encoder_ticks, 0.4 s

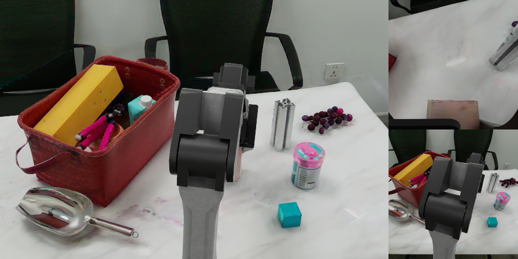R joints -40 102 73 -19 -2 -1, 348 -280 84, 53 -39 -75, -61 -79 -1, 61. Camera -408 224 821, 70 -38 -60, -48 -88 0
1598,3212,2876,1829,2027,2039,61

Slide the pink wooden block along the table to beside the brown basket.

1595,3162,2797,1897,2045,2047,40
